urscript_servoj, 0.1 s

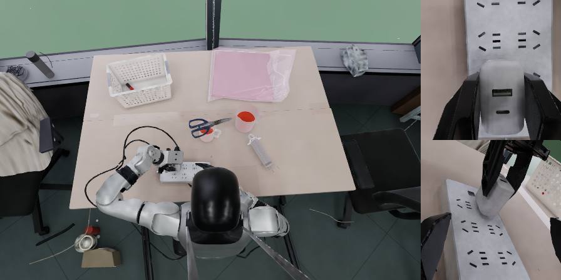R joints -9 -29 46 -23 -10 -5 13, 185 74 81, 39 92 -5, 83 -33 45, 83. L joints -48 85 -44 -23 -29 27 -62, 223 154 68, 1 -44 -90, -100 1 -2, 28. Camera -45 20 981, 39 -1 -92, 0 -100 1
servoj([-0.1494, -0.5116, 0.8071, -0.4017, -0.1801, -0.0889, 0.2330]) # right
rq_move(3) # right
servoj([-0.8444, 1.4810, -0.7714, -0.4010, -0.5119, 0.4702, -1.0878]) # left
rq_move(170) # left

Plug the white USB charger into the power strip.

rq_move(0) # right
servoj([-0.8334, 1.4667, -0.7830, -0.3857, -0.4945, 0.4551, -1.0781]) # left
rq_move(205) # left
